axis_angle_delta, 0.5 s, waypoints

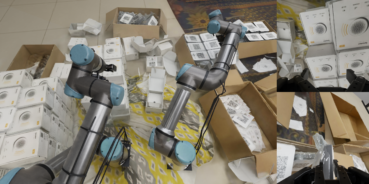R 709 -585 281, -41 -56 -72, -84 -9 54, 26. L 371 260 434, 50 -1 -86, 1 100 -1, 87. Camera -163 41 1074, 53 3 -85, 5 -100 -1

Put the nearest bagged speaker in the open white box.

right position: -12.9 16.5 2.5; rotation: 0.12 -0.01 -0.99 29.3; gripper: 0.0
